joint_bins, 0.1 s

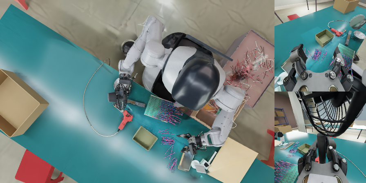R joints -135 -71 114 -130 -65 -27 -26, 313 -279 325, 88 37 28, 39 -92 1, 20. L joints 107 -70 -107 -124 45 -44 -39, 367 201 236, 65 -69 -32, -70 -71 8, 94. Camera 287 -180 1649, -6 -3 -100, -51 86 0

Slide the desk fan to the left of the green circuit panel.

133 131 124 128 129 128 133 0 128 135 133 130 130 130 137 187
